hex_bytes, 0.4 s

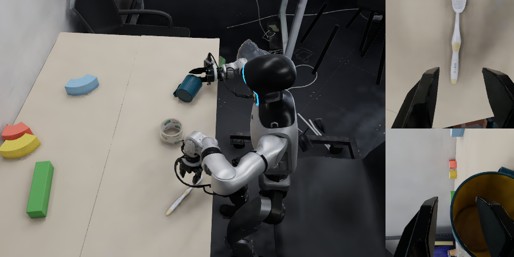R -2 1020 1108, -99 2 -12, 3 100 -2, 36. L -11 1012 604, -12 98 -17, 78 -2 -63, 43. Camera 1094, 0 78 63, 100 0 0

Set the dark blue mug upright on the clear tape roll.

7E880B8328008008009E28008008008008008007B1
